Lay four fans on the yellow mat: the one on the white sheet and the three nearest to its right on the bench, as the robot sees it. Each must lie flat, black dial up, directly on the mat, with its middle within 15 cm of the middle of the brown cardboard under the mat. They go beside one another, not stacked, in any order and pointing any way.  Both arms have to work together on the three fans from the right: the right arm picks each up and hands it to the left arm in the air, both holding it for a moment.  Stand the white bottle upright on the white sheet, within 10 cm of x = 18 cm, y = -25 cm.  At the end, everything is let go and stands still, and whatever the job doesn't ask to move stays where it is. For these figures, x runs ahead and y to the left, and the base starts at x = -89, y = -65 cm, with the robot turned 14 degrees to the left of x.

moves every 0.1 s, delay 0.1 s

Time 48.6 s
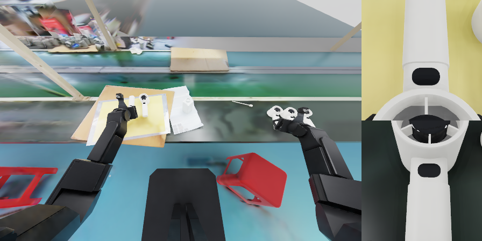C561 R644632325518570569597499475065e614585218 L419628341485569571598501520058e408596232

R500511499 L503511496
R499505500 L503505497
R498502500 L503503497
R497501500 L503503497
R497502499 L503503497499500499514
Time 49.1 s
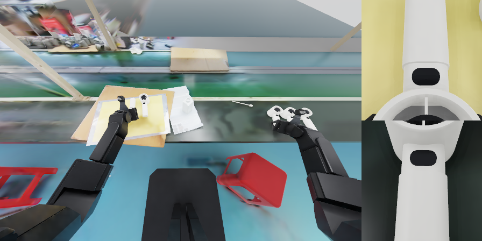C561 R645635325519571568597499475065e614585219 L419631340485570570598501520058e408596232

R498501499 L503503497499500499514
L504502498499501500513
L503502498
L502501498
hold
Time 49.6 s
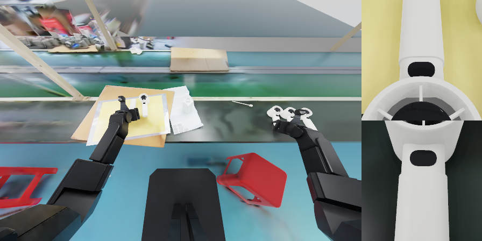C561 R645635325519571568597499475065e614585220 L420632340486570569598501520070e408596232

hold
R499501499500501501460 L501495499
R499500500500501501460 L501490498
R498493500500500501460 L502474498
R497484500500500500468 L501462497
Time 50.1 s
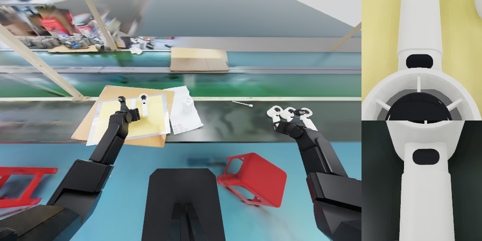C561 R645636325518571568597499475032e614585219 L421631339486572568598500520070e408596232

R495465501501499500469 L505453498504505501500
R492446503503498500469 L504451498504508502500
R481442505504494499469 L509456497503513502500
R474443507505489498490 L516461498503517501500
R457458507504482498490 L518465499503520502500
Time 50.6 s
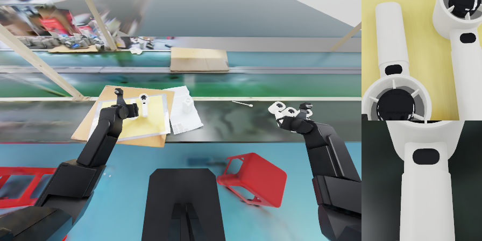C561 R638622325513573567598501480032e615584216 L427615336497572569600498506070e403593231

R446470505502478499490 L522468499503523502500
R436480503501474500490 L523469500503523502522e481483509
R431485503502472499490 L521466503504523502522e483483515
R431487503501472499490 L522465505504523501513
R431487503501472500490 L518468504504522503500
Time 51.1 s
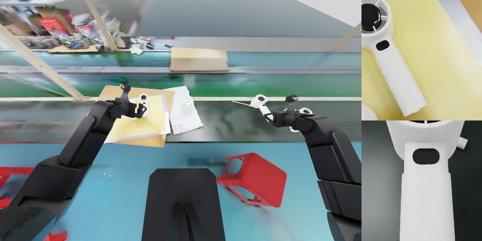C561 R610613326486572568598500520032e618581216 L442606333527572564594496465091e394586234

R431486503501472500490 L520471503504522502500
R432481507502473500490 L521474501503522502500
R431481508503472500490 L518478502503522502500
R431483506503472500490 L516482503502522502500
R432484505501473501490 L513486503502521503500
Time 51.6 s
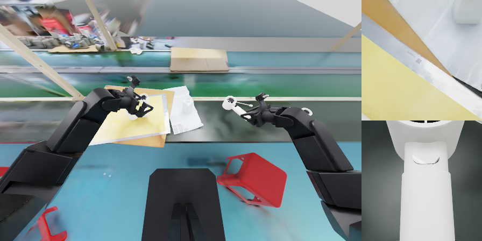C561 R576610325456573553577500564032e619580227 L456595330552570548570497428092e389578243

R430484505501473501490 L514485503502521503500
R429486506502473502490 L515485503501521502500
R428488505501473503490 L515485505501521502500
R431491505499473501490 L515486505502520502500
R432490506499473501490 L518486504502520501500
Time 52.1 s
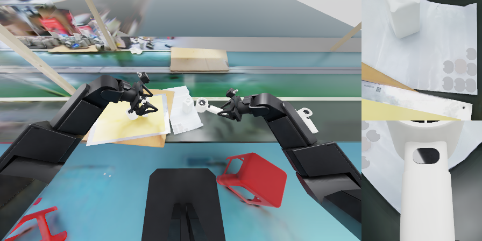C561 R542605325436572526538499593032e613582249 L467590326567571523534499406092e388571257

R436490506500476501490 L520487503501520500500
R440491505499478501490 L520487505501518501500
R457494503499484501490 L512490507501511501500
R473495505499490501490 L507492507501507501500
R491498503499496501490 L502495506501503500500
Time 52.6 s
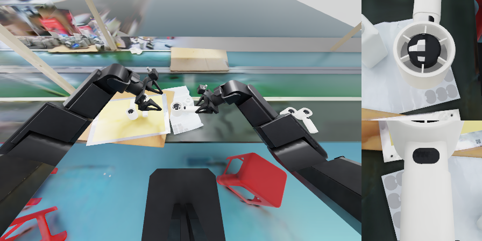C561 R514602325430572500500500600032e599581272 L476586325571571502504499400092e392566270

R498498503 L501494508
R500497502 L499493507
R500496502 L499494507
R500496502 L499494507
R500496502 L499494507
R499496502 L499494506
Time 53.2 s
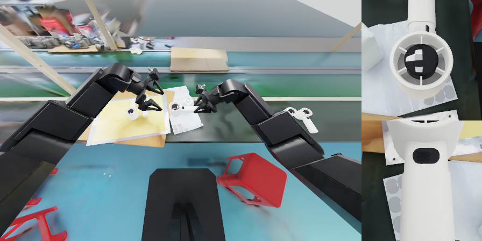C561 R513602326430572498498501600032e597580274 L476586325571571500502499400092e393566271

R499496502 L500496503
R500497501 L500498502
hold
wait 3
L504504500
L508509500
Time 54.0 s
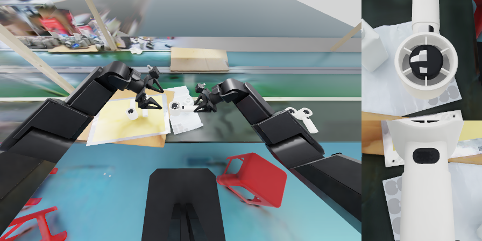C561 R513602326430571498498501600032e597580275 L476585326571571501502500400092e393565272

L521520498
L529531497
L534536493496501499500
L532537492495500500500e525523500
L522526495497500500500
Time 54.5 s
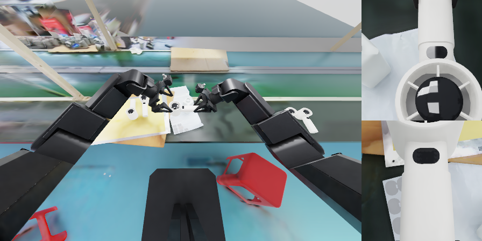C561 R513602326430571498498501600032e597580275 L488595328570572504502503400092e402573274

L515521492497501500500
L506515492497500500500
L502511492497500500500
L500508492
L500507493
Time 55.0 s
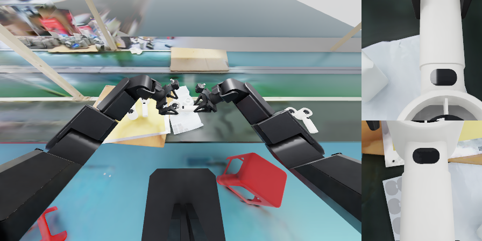C561 R513602326430571498498501600032e597580275 L493599329570572503503502400092e407576275

L500507493
L500507493
L500506494498501500460
L500503496499501500460
L499501499499500500460
L499500501499499500460
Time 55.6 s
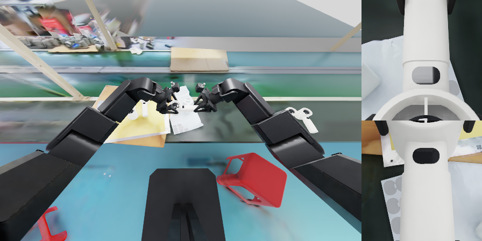C561 R513602327430571499499501600032e597580275 L493601327570572501501501400058e407577274

L499500501500499500460
L499500501500499500460
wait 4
R499499499500500500535
R499499499500500500535
R499499500500500500532
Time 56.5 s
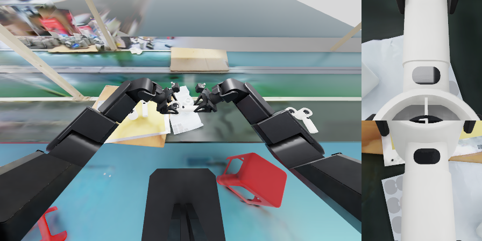C561 R513602326430571498499501600044e597580275 L493602326570572501503500400058e407577274

R501501501500501500512 L500496500
R501502501 L500496501
R501502501 L500496501
R501501502 L501496501
L500497501
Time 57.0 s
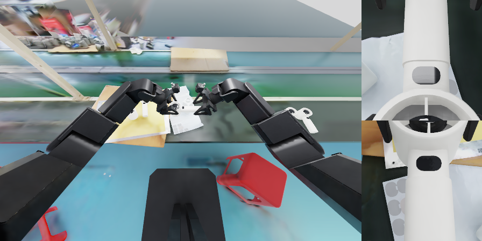C561 R513601326430571499498500600065e598580274 L493602326570572501503499400058e406577273

R510498501 L494497501
R518495501 L487498501
R540493501500504500500 L472498501500497500490
R558493501500508500500 L457499503500494500490
R569496499502515501500 L453500503500488501490
R567503495501520501500 L459501499499483500490
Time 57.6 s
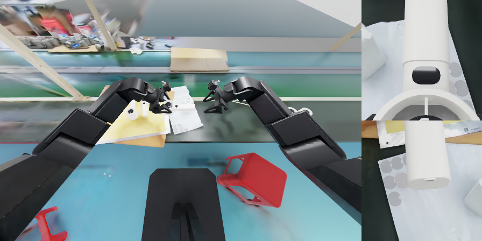C561 R528598328429570505506499600065e607576268 L482601328570572506508500400058e400575269

R566507492502522501500 L466499496500481499490
R565504494503522501500 L466498497501480500490
R567503495503523501500 L465497498502480501490
R567504495503523501500 L466496498502480501490
R567504494502524502500 L466496497501479500490
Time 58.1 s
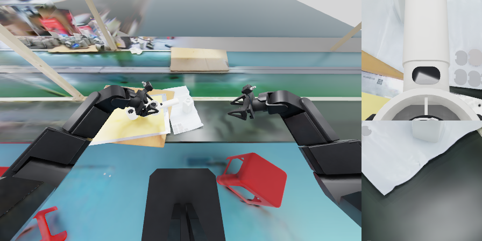C561 R560601327434567535544496590065e621575243 L464602329563572530544499410058e391577252

R568505494502524501500 L466496497501479500490
R567504494502523500500 L467497497501480500490
R567504495502523501500 L467496498501480501490
R569505495502523501500 L466497498501479501490
R571508494501524502500 L466497498501480501490
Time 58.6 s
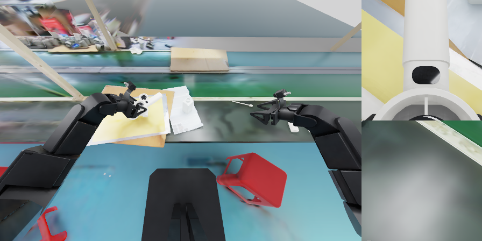C561 R592602326451561562576495565065e625573222 L447602330547572552575499434058e388579237

R571509494500525502500 L466500498501480500490
R571509494501525502500 L466502499501479500490
R569508494501524502500 L467506499501479500490
R568511493501524503500e497501489 L469508499501480499490
R568511493501524503500 L471511499501480498490
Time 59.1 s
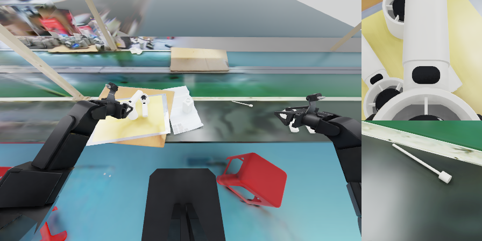C561 R625603326479557580596496529065e624573213 L426605330522572566595501468058e389581226

R569512491500525502500 L468513499500479499490
R567514492501523502500 L467516499499478499490
R562517494502521503500 L466518499499478499490
R554528496500516503500 L470518499499481498490
R545535497500510503500 L474517498499484499490
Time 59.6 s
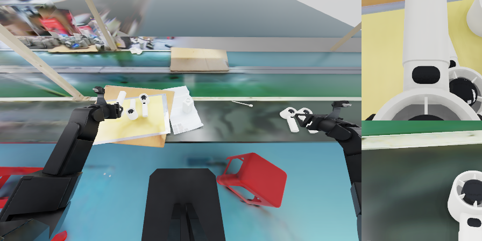C561 R657609324508554584600498492065e624574213 L410610331496571571600501505058e395587222

R531535496498505502500 L482512498499489500490
R521530495497503501500 L490509498499494499490
R511513498 L496505499499497499490
R505504500 L498503499
R502499500 L500502499
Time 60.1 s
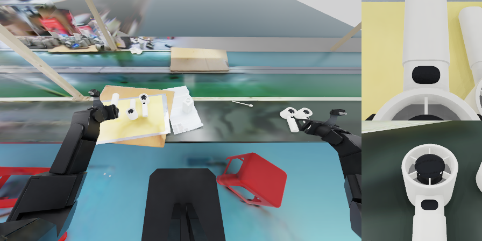C561 R667621323513554583599501484065e625574219 L403613331487571569598500518058e398589221

R501499501
R501499501
R502499501
R502499501
R501498501
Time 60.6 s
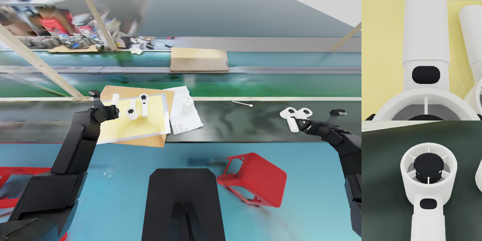C561 R668621323513554583599500484065e625574219 L403614331487571569598500518058e398590221

hold
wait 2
R499503498497500501500 L500506500
R499506496494500501500 L500512500
R498513492490500502500 L501527499
R497519490486500503500 L502538498
